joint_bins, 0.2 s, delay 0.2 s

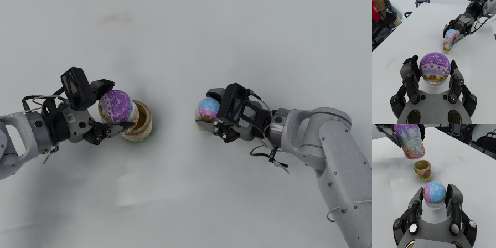R joints -59 -72 69 -70 -71 -50 15, 527 -48 109, 42 84 -33, 89 -45 0, 54. L joints 33 -49 -23 -65 46 -44 9, 534 116 159, 34 -88 -34, -93 -36 0, 73. Camera 240 20 1005, 28 -3 -96, -10 -99 0

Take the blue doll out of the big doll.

135 138 105 134 139 139 116 29 129 125 129 134 132 128 133 67
